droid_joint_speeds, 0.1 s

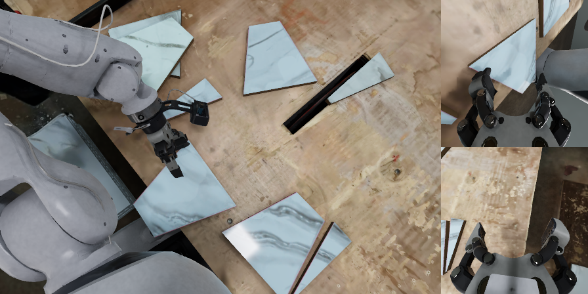R joints -79 -51 111 -126 -38 -5 79, 453 -343 164, 78 21 -59, 28 -96 2, 121. L joints 72 31 -36 -129 -25 -37 -29, 177 284 71, 0 -68 -73, -35 -69 64, 86. Camera 180 129 753, 14 18 -97, 82 -57 2

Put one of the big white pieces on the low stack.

[0.00, 0.00, 0.00, 0.00, 0.00, 0.00, 0.00, 0.00, -0.48, 0.23, 1.84, -0.24, 1.14, -0.25, 1.81, 0.30]
